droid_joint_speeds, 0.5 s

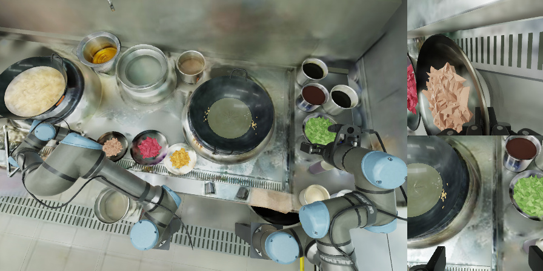R joints -73 -54 -111 -79 83 16, 370 -344 483, 48 0 -88, -1 -100 0, 88. L joints -25 -138 -74 -103 73 -105, 421 679 52, -5 -72 -69, 5 69 -72, 8. Camera 109 45 1207, 34 3 -94, 8 -100 0

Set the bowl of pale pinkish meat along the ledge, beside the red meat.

[0.00, 0.00, 0.00, 0.00, 0.00, 0.00, 0.00, 0.00, -0.01, -0.01, 0.02, 0.00, 0.00, 1.00]
